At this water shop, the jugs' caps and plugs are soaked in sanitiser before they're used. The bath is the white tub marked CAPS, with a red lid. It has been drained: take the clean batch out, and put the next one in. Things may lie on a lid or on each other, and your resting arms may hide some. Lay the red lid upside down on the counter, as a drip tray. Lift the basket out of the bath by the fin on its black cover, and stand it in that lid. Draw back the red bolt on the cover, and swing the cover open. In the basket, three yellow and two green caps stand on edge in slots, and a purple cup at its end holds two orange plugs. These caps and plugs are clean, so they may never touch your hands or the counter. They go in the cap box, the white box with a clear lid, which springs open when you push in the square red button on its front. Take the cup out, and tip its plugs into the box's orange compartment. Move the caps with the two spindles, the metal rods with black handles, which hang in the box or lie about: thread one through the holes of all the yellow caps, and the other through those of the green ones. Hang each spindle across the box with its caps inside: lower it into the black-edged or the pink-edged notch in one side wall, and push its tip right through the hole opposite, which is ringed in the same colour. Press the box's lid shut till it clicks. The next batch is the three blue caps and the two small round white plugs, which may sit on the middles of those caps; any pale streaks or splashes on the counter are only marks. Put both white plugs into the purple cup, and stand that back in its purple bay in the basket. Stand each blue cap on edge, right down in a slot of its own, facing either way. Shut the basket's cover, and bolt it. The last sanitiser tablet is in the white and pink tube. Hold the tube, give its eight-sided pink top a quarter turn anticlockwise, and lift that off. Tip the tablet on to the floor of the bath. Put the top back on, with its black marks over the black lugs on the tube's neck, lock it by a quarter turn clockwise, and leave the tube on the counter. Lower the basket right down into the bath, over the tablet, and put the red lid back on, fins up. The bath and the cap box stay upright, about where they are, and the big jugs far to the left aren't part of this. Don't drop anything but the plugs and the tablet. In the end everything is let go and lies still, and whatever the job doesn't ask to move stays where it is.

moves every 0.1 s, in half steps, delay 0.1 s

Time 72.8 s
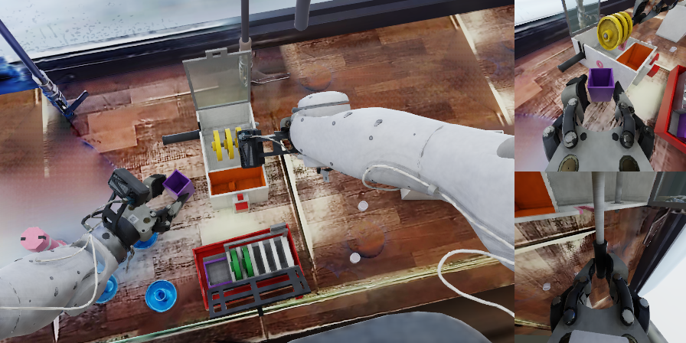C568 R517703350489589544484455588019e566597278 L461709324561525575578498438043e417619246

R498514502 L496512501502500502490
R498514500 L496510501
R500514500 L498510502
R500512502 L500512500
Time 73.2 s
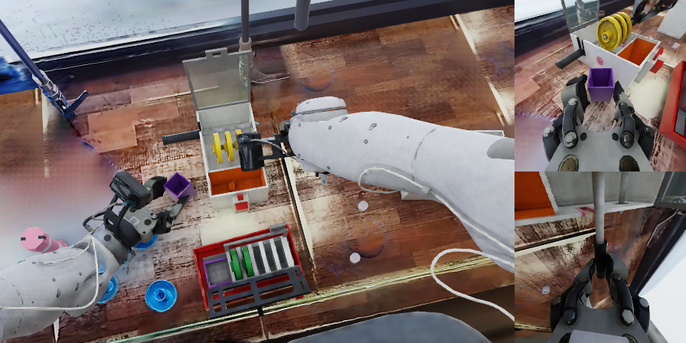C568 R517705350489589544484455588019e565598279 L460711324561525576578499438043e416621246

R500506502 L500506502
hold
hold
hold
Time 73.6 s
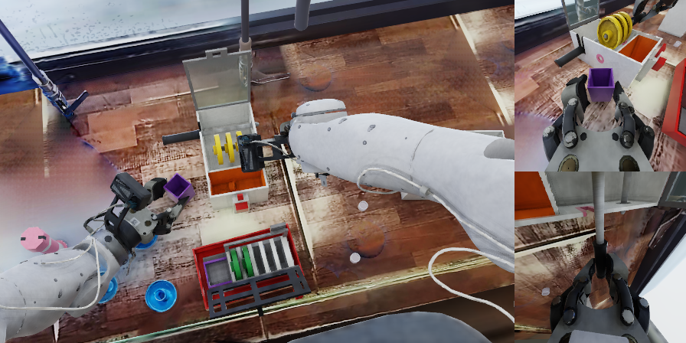C568 R517706351489589544484454588019e564599279 L460712324561525576578499438043e417623247

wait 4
R496514497501500496490 L500508500
R495528493501500492490 L500516498
R495542491499500492490 L500518498
R499548492 L500514498
R502534498 L500506500502500500514
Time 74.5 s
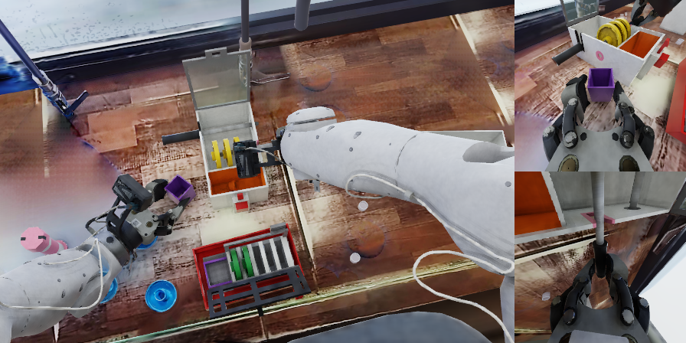C568 R515713350492589545482455587018e561602280 L460714324560525576578500438043e417624247

R502522498 L500502498502500500514
R492510499 L500500498500500500512
R483504495
R479502495 L490492484
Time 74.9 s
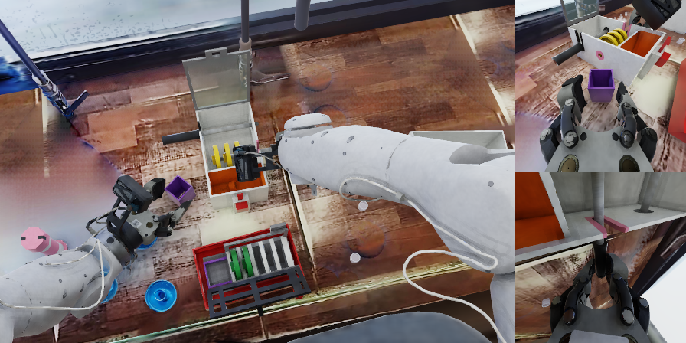C568 R514715349493589545482455587018e560605280 L460714324561524576578500438055e416624246

R479500495 L482486475
R486500496 L479490478
R488500496 L481490481
R491500494 L483490481
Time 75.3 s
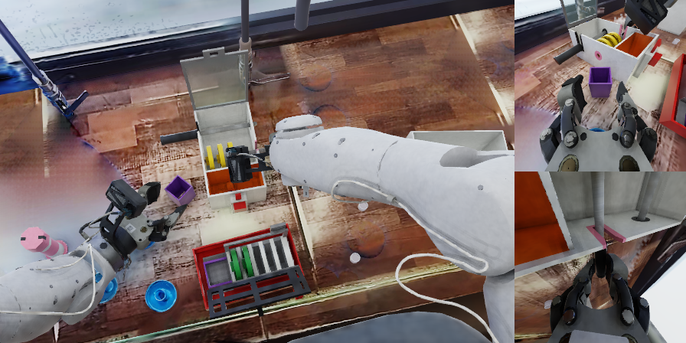C568 R511715349493589545482455587018e558606280 L457711320561524576578500437055e415621245

R491500494 L483492481
R491500494 L486494484
R492502497 L488494486
R494502497 L487494490
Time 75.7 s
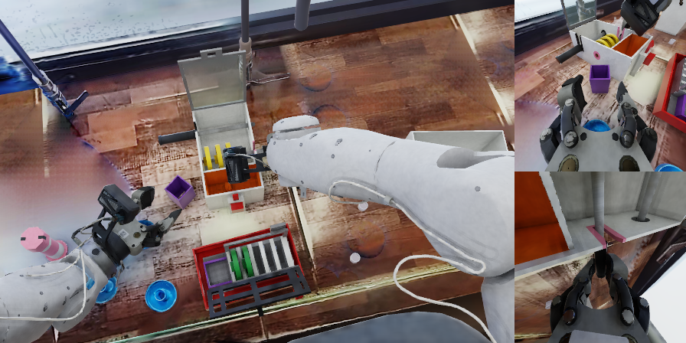C568 R510715349493589545482455587018e558606280 L455709318561524576578500437055e413619243

R494500497 L489496490
R493500495 L490496488
R493500495 L490496488
R494500497 L491498491
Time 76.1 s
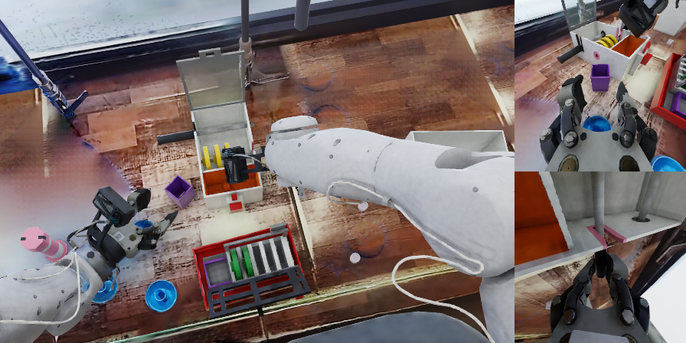C568 R510715349493589545482455587018e557606280 L454708316561524576578500437055e412618242

R496500497 L495500495
R496500497 L497502495
R496500497 L496502497
L496502497
L496502497
L496502497
L496502497
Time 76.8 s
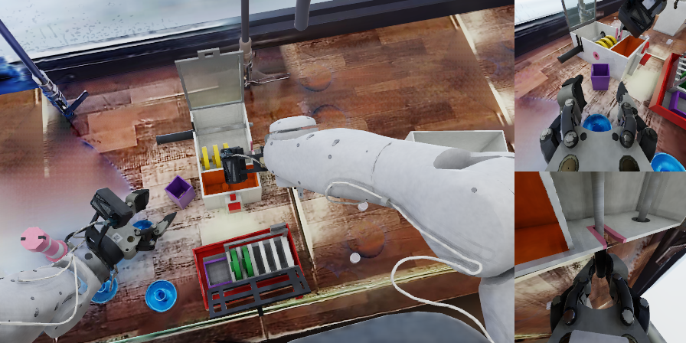C568 R509715349493589545482455587018e557606280 L453708316561524576578500438055e412618242

L498502498
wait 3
R506500501
R510500502
R510500502500500498490
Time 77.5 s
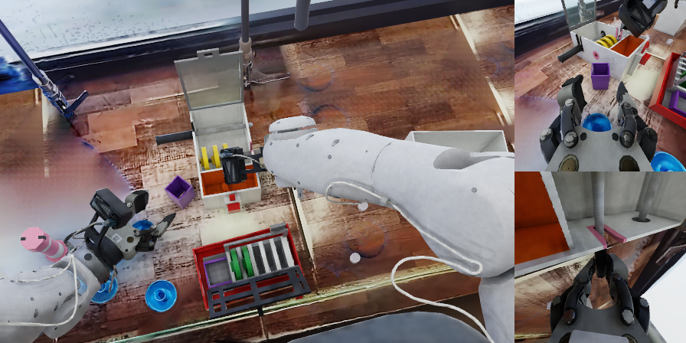C568 R510715348493589544482455587018e557606280 L453708316561524576578500438055e412618242

R508498503501502496490
R506500503
R503500505501502496490
R499500504
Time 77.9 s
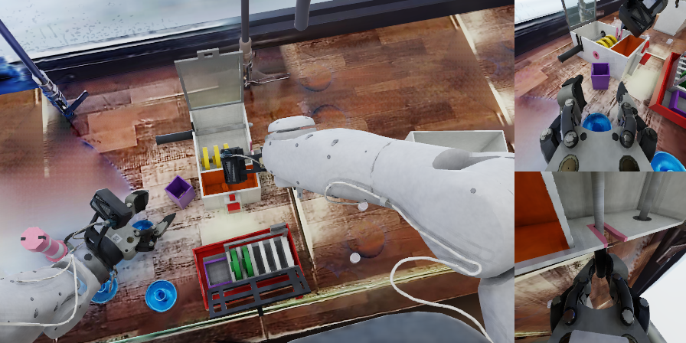C568 R510715348495589544482455588018e556606280 L453709316560524576578500438055e412618242

R496500501
R496500501
R494500501
R494500501
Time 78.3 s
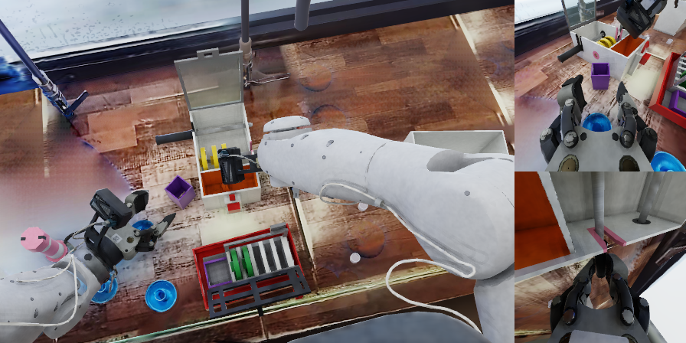C568 R508715348495589545482455588018e555607280 L453709316560524576578500438055e412618242

R494500499
hold
hold
hold
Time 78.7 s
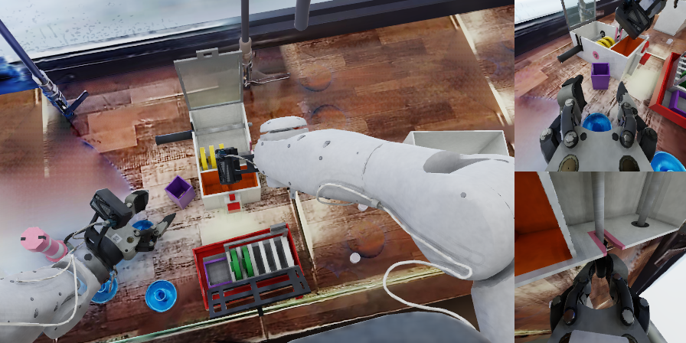C568 R508715348495589545482455588018e555607280 L453709316560524576578500438055e412618242

hold
R496500499
R490500498
R486500498
R488500498
R494500499500500500518
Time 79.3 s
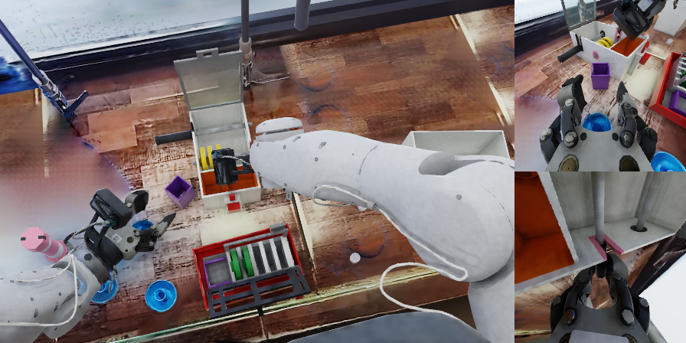C568 R505715348496589545482455588018e554608279 L453709316560524576578500438055e412618242

R498500500500500500518
R498502500500500500515
hold
hold
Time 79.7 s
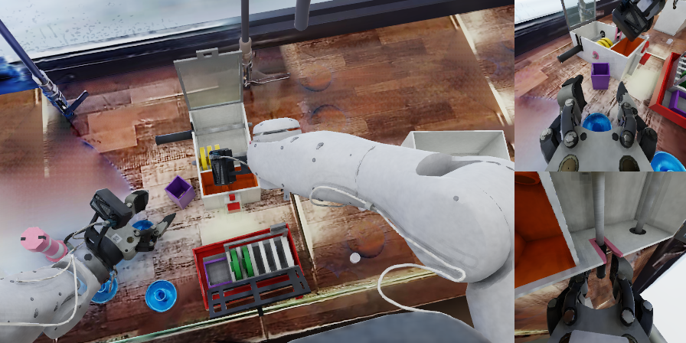C568 R505715348496589545482455588035e553608279 L453709316560524576578500438055e412618242

hold
hold
L502490514496504515483
L502482529489508531483
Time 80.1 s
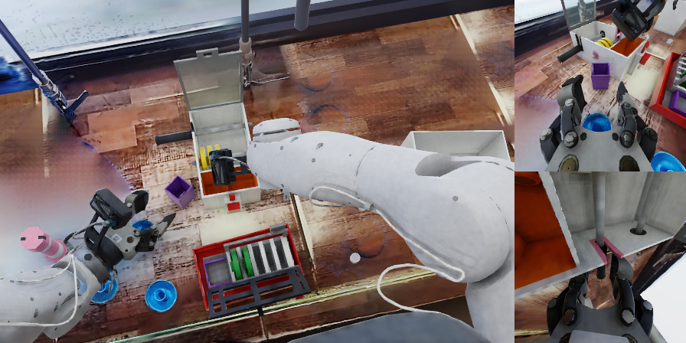C568 R505715348496589545482455588035e553607279 L453709317559531574577503437045e414613243

R503482492 L508466540490510537488
R503466484 L508468540490512537500
R506446473e530454491 L508474538490512537500
R510438463500502502500e537444486 L504476537492510537500
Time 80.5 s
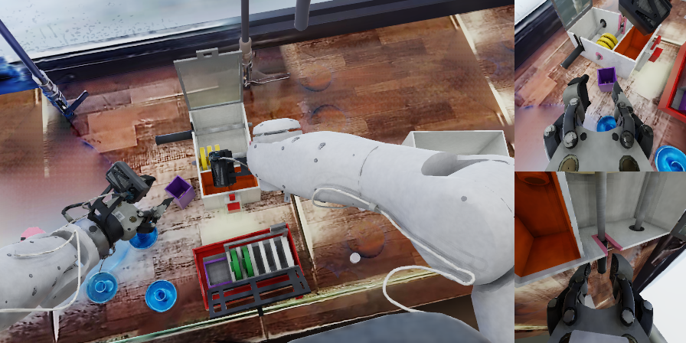C568 R506709343496589545482456588035e556602278 L454704324553552567570517431039e422602244

R506456475 L504482525496508524500
R521480469493508507500 L504484525494508525500
R538498453488514510500 L501490531490508535500
R547502445486516510500 L508482542494512540500
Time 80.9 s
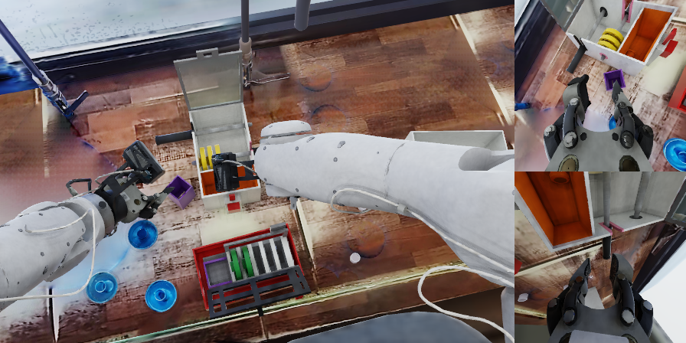C568 R511705336495592540491460591035e563596277 L454702329544566561561527426039e431595247

R545502444486514512500 L508486542494512540500
R545502444486514512500 L506488539494512540500
R547502445486516512500 L506488539494512538500
R547504445486516514500 L506494539494512540500
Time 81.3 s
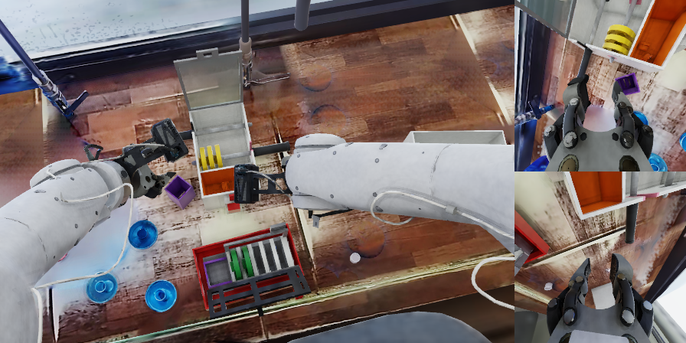C568 R519706326492594533502467595035e573592276 L454701336530578554548537420039e442592249

R547504445486516514500 L506498539496512540500
R547504445486516512500 L508502540496512540500
R547504445486516512500 L506508537496512540500
R547504445486516512500 L506514537496510536500
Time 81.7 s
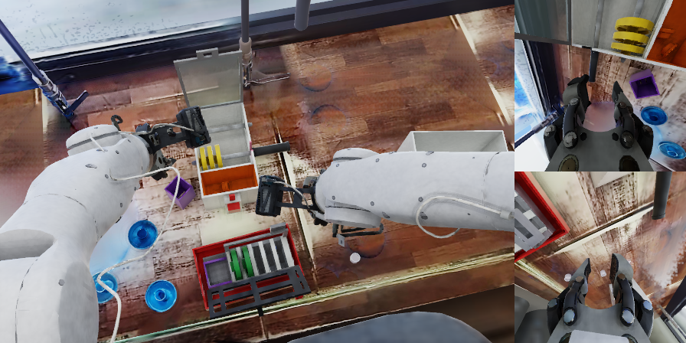C568 R530708313487596523516479596035e586589274 L454702344509586550529546416039e454595253

R547504445486516512500 L506522537497510532500
R547502445486516514500 L504536537499508522500e510552524
R547502445486518514500 L505548535500504514500e494562523
R545504446488518512500 L505534519
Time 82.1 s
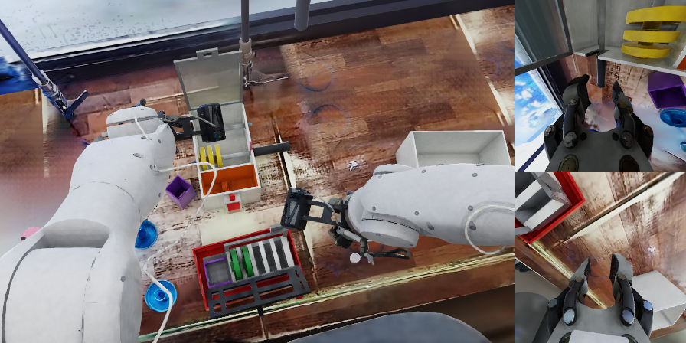C568 R538708304482597516527489596035e597589271 L454707351498587549519549415039e459601256

R541506448488516512500 L507514505
R526504466493510509500 L504500503
R518512477495508507500
R516520478495506505500
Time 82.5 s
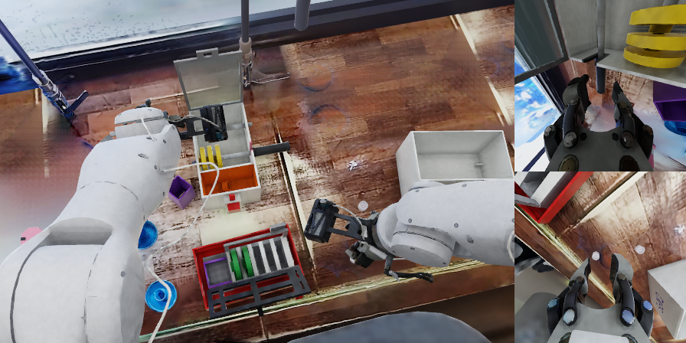C568 R544710296478597512535496593035e606590268 L454709352498587549519548415039e458605258

R516520478493506505500 Le486502500
R508522487 Le484502499
R501522494 L504500501
R501522496
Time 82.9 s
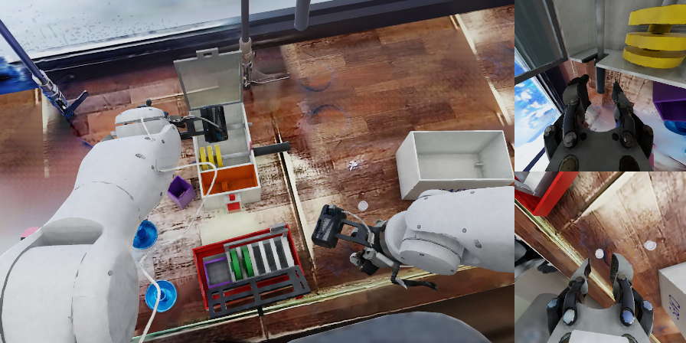C568 R546715293476597510538500593035e608592269 L455709351498587549518548414039e456605258

R500518498
R500514500
R500512500
R500512500
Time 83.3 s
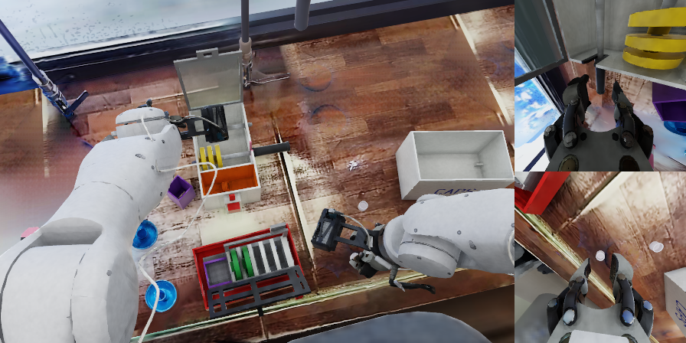C568 R547718293476597510538500593035e607594271 L455709351498587549518548414039e456605258

R500512500
R500510500 Le488502500
R500506500 Le488502500
hold
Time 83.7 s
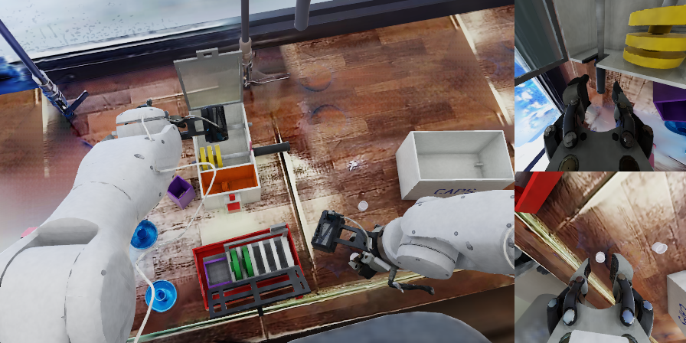C568 R547719293476597510538500593035e607595271 L455709352498587549518548414039e455605258

hold
hold
hold
hold
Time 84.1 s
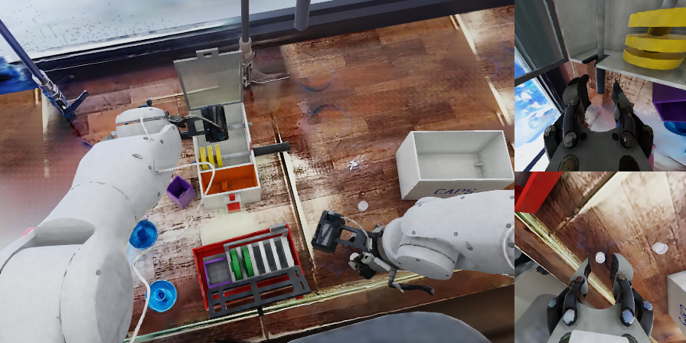C568 R547719293476597510538500593035e606595272 L455709352498587549518548414039e455606258

R500506500 L501508506
R500512500 L500516510
R500514500 L503520509
R500512498 L503518507
R500510498 L501514506
